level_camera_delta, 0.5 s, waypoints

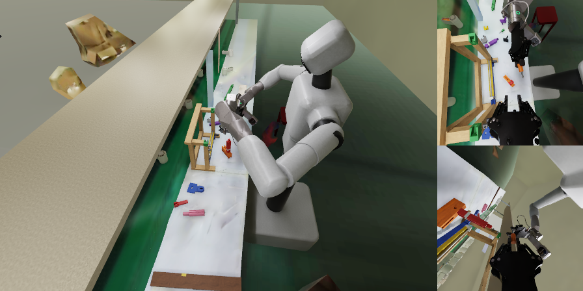R 100 700 864, -18 -4 -98, 55 -83 -7, 13. L 53 681 766, 10 85 51, 98 0 -19, 26. Camera 906, 0 71 70, 100 0 0

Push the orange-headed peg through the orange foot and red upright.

R504519502462516446487 L500500500500500500501
